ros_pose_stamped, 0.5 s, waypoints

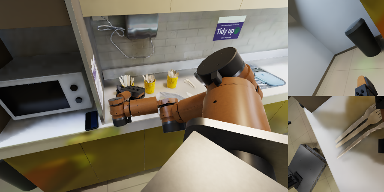R 705 -497 28, 13 32 -94, 22 92 34, 5, tips -97 -86 136, -83 -95 138, -51 -98 130, -37 -90 43, -19 -109 34. L 565 510 -243, 86 31 -41, 31 -95 -8, 151, tips -95 46 167, -183 208 116, -160 232 110, -37 90 43, -18 109 35. Base. Head -45 38. Camera 77 -41 686, 56 -55 -61, -71 -71 -1
right_pose: {position: {x: 0.7052, y: -0.4974, z: 0.0279}, orientation: {x: 0.118, y: 0.978, z: 0.168, w: 0.046}}
right_gripper: {position: 0.0048}
right_thumb: {thumb_x: -0.0974, thumb_y: -0.0857, thumb_z: 0.1359}
right_index: {index_x: -0.0831, index_y: -0.0949, index_z: 0.1378}
right_middle: {middle_x: -0.0511, middle_y: -0.0980, middle_z: 0.1296}
right_ring: {ring_x: -0.0368, ring_y: -0.0901, ring_z: 0.0434}
right_little: {little_x: -0.0190, little_y: -0.1088, little_z: 0.0344}
left_pose: {position: {x: 0.5648, y: 0.5099, z: -0.2431}, orientation: {x: -0.833, y: -0.110, z: -0.529, w: 0.118}}
left_gripper: {position: 0.1510}
left_thumb: {thumb_x: -0.0950, thumb_y: 0.0460, thumb_z: 0.1670}
left_index: {index_x: -0.1830, index_y: 0.2076, index_z: 0.1155}
left_middle: {middle_x: -0.1603, middle_y: 0.2323, middle_z: 0.1101}
left_ring: {ring_x: -0.0367, ring_y: 0.0905, ring_z: 0.0431}
left_little: {little_x: -0.0184, little_y: 0.1090, little_z: 0.0347}
base: {forward: 0.0000, left: 0.0000, turn_left: 0.000}
head: {pan: -0.788, tilt: 0.662}

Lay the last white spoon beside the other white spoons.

right_pose: {position: {x: 0.7048, y: -0.4969, z: 0.0311}, orientation: {x: 0.117, y: 0.978, z: 0.167, w: 0.045}}
right_gripper: {position: 0.0233}
right_thumb: {thumb_x: -0.0971, thumb_y: -0.0813, thumb_z: 0.1414}
right_index: {index_x: -0.0860, index_y: -0.1020, index_z: 0.1475}
right_middle: {middle_x: -0.0626, middle_y: -0.1178, middle_z: 0.1418}
right_ring: {ring_x: -0.0368, ring_y: -0.0902, ring_z: 0.0438}
right_little: {little_x: -0.0191, little_y: -0.1091, little_z: 0.0344}
left_pose: {position: {x: 0.5647, y: 0.5100, z: -0.2431}, orientation: {x: -0.833, y: -0.109, z: -0.529, w: 0.118}}
left_thumb: {thumb_x: -0.0942, thumb_y: 0.0461, thumb_z: 0.1669}
left_index: {index_x: -0.1829, index_y: 0.2075, index_z: 0.1156}
left_middle: {middle_x: -0.1593, middle_y: 0.2315, middle_z: 0.1114}
left_ring: {ring_x: -0.0368, ring_y: 0.0905, ring_z: 0.0428}
left_little: {little_x: -0.0187, little_y: 0.1092, little_z: 0.0341}
head: {pan: -0.782, tilt: 0.662}
